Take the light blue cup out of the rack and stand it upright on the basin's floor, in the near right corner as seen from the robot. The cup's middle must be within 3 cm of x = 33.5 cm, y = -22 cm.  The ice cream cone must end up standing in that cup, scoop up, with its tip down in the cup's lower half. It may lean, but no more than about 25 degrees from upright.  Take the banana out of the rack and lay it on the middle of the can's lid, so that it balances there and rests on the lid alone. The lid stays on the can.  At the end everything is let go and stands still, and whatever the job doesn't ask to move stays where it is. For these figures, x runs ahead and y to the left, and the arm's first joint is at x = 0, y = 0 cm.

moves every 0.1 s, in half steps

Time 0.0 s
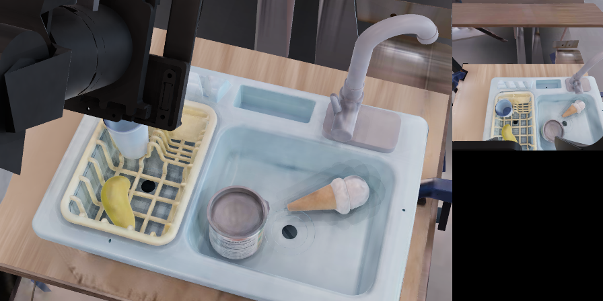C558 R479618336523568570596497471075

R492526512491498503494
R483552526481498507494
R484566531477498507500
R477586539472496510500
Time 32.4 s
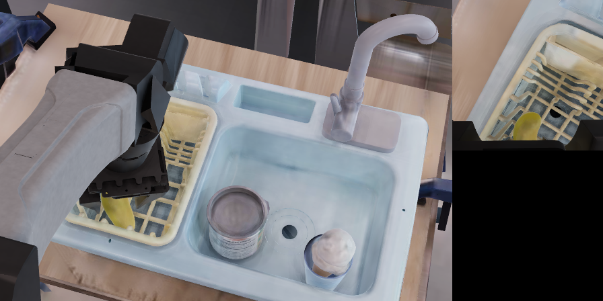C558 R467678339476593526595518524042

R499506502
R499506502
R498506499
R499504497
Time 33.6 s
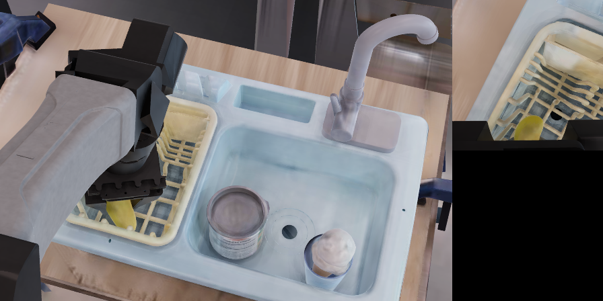C558 R467679339476593527596518522028

R499484489496500501507
R496470480491500501500
R493438475491500503500
R495408477493498502500
R513392494503500499500
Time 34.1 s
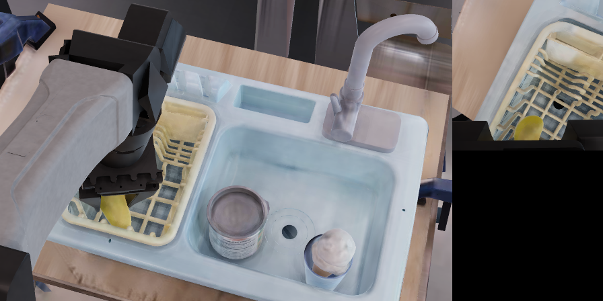C558 R466671337475594524596520521028

R530390503509500497500
R527428500507500498500
R520466492
R505494485495498503500
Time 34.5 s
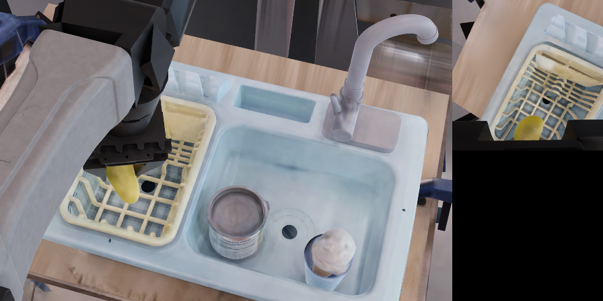C558 R470660339477593530596517521028

R500500487495496503500
R500498494
R499498496
hold
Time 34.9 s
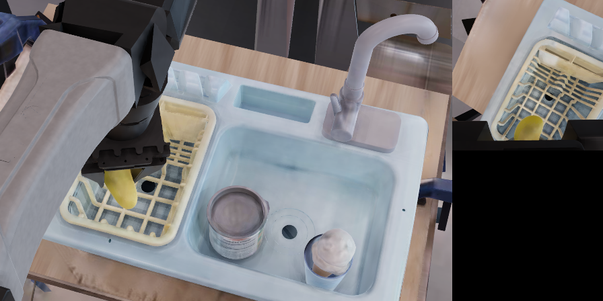C558 R469660338476593528596518522028

hold
R503498503
R503498503
R503498505
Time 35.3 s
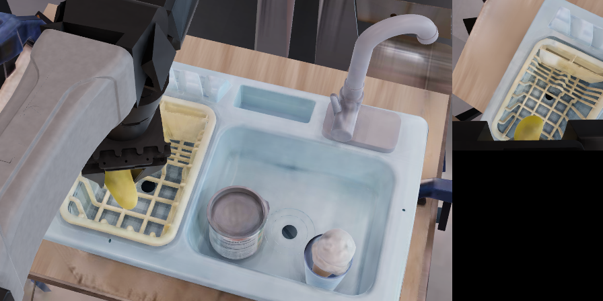C558 R469660337476593528596518523028

hold
hold
hold
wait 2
R529502495498504499500
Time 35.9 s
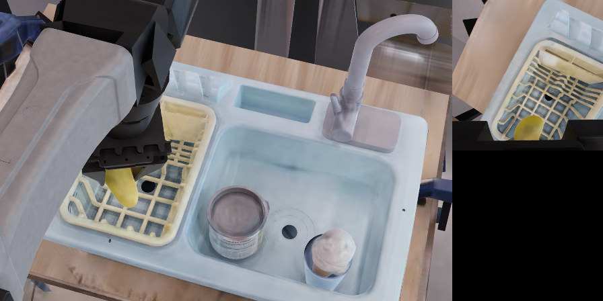C558 R470660338476593528596518523028

R559502487497508501500
R579502483497508501500
R586506481496510501500
R581506482496510501500
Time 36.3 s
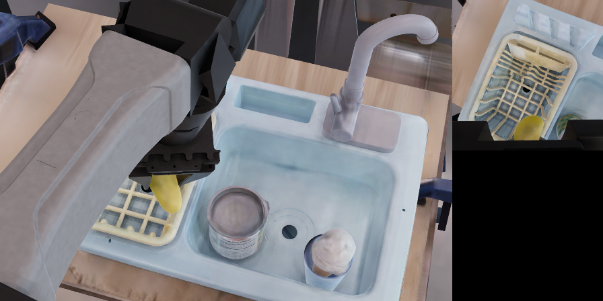C558 R483659336478593530597518515028

R574506484496510501500
R578508487497510501500
R578510491500512500500
R578512493500512500500
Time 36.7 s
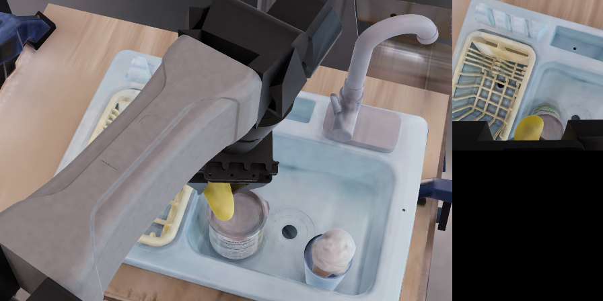C558 R497659334482593533598517506028

R553528498500508500500
R530542503
R506546502
R492552498496498505500
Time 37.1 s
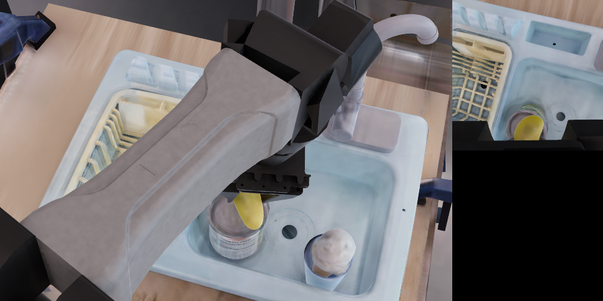C558 R503663333483593533598517502028

R491540495494498504500
R496526499
R499516504
R497516503
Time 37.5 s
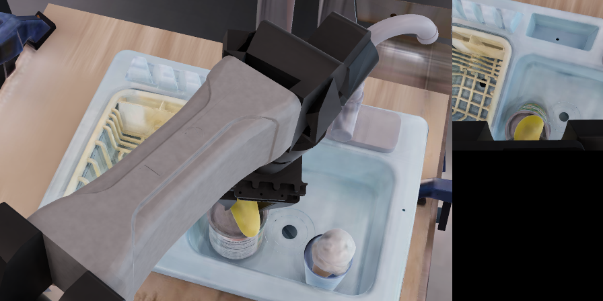C558 R502665333482593532598518502028

R497516501500498500515
R497516501500498500515
R496516501499498502510
R497508501
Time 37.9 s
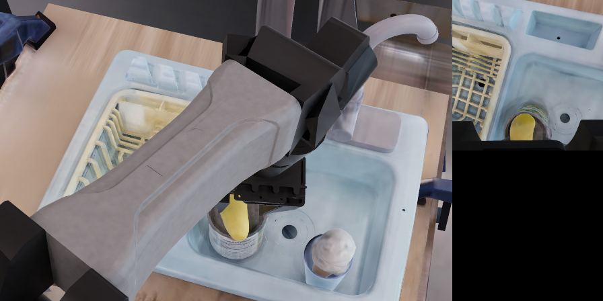C558 R502666333482593532598518503042

R499504502
R497504501
R498504499
R497478495496504499532
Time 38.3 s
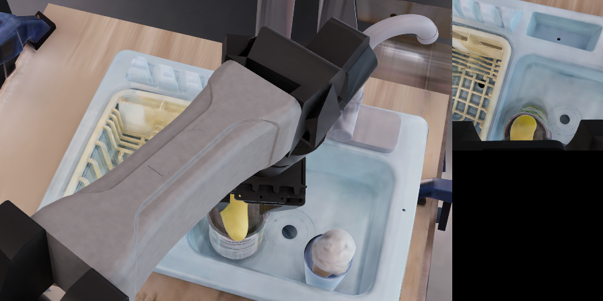C558 R502666333482593533598518503049

R499452491496508501532
R504438489501520490519
R510432488508532482500
R509436473510544476500
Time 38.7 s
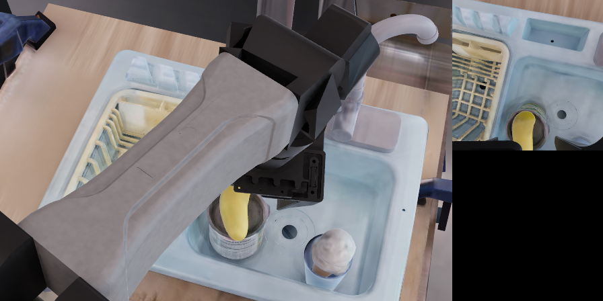C558 R502662332486593534599516496074

R508430469514550471500
R506426468516546469500
R503430470515542471500
R504448480511530478500
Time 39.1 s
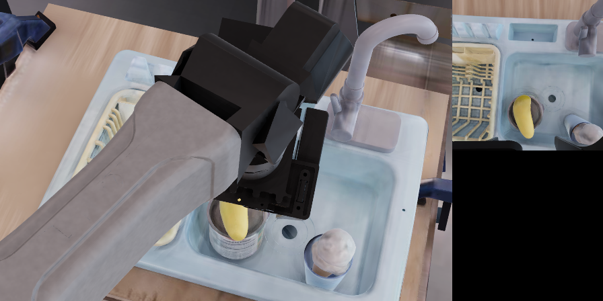C558 R502654327504591541598505479074

R506466489507522485500
R508480494503514490500
R506486496502510494500
R504486493502508494500
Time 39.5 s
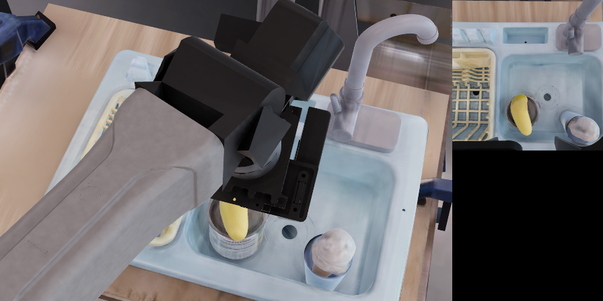C558 R502652327509591541597502474074

R502486494502508494500
R502486494501506496500
R499486496
R499488497
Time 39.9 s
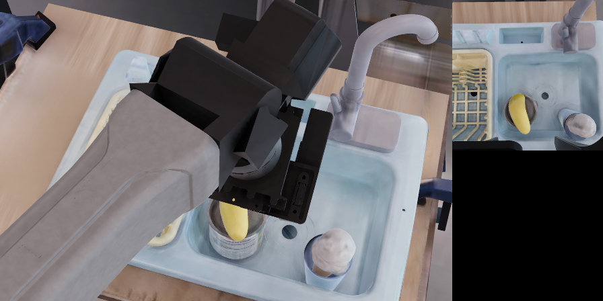C558 R502651327511590541596501471074

R499490497
R498494499
R498496499
hold
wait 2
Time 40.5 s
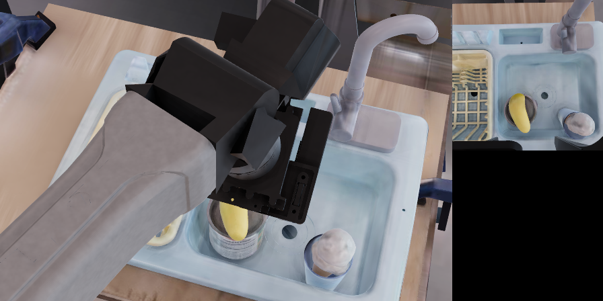C558 R502651326512590541596501471074

hold
hold
hold
hold
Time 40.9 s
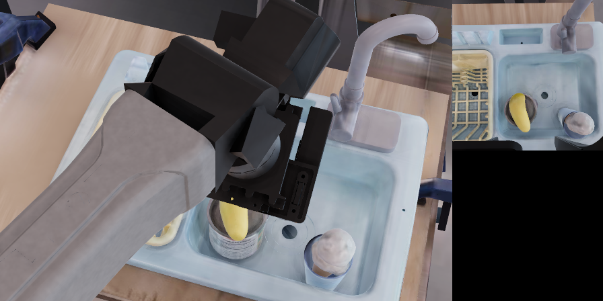C558 R502650326512590541596501471074

hold
hold
hold
hold
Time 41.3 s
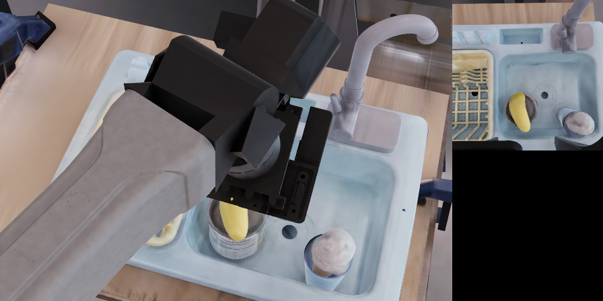C558 R502650326512590541596501471074

hold
hold
hold
hold
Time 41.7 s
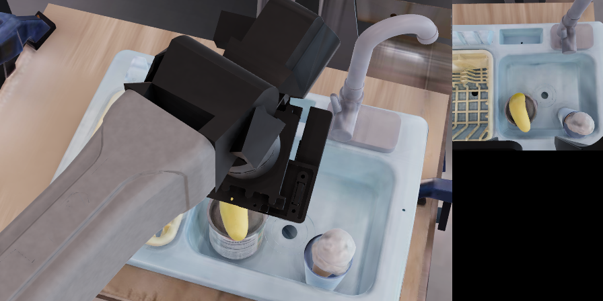C558 R502650326512590541596501471074

hold
hold
hold
hold
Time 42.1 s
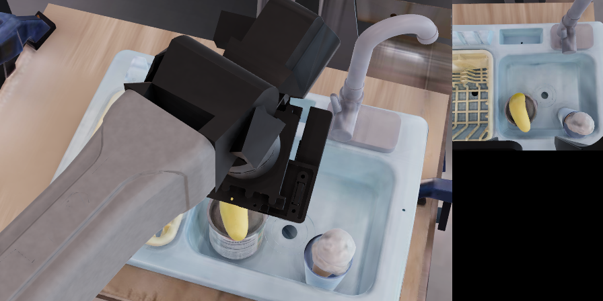C558 R502650326512590541596501471074

done
